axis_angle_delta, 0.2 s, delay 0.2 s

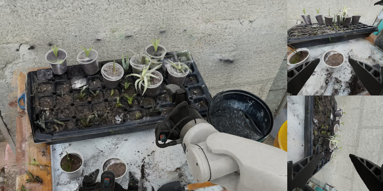R 531 -192 234, 92 15 -37, 37 6 93, 78. L 421 -20 85, 82 -23 -53, -27 -96 -1, 82. Camera -6 -8 951, 61 -13 -78, -18 -98 2

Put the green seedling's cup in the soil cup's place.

right rotation: -0.32 -0.64 -0.70 0.1; gripper: 7.7
left position: -1.4 0.3 2.2; rotation: -0.97 -0.12 -0.22 0.3; gripper: 8.2
